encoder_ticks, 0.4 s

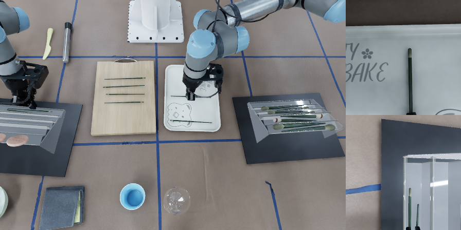R joints 41 -92 104 -58 103 -23, 454 -465 43, 26 -3 -96, 96 -11 26, 9. L joints -28 -126 -90 -96 -109 205, 411 122 18, 0 0 -100, 100 -7 0, 3. Camera 847 -13 808, -40 8 -91, 6 100 6
2509,998,3231,1387,3221,1791,9,1724,610,1022,956,809,4378,3

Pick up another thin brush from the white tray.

2523,984,3271,1359,3230,1781,32,1715,611,986,994,802,4385,0
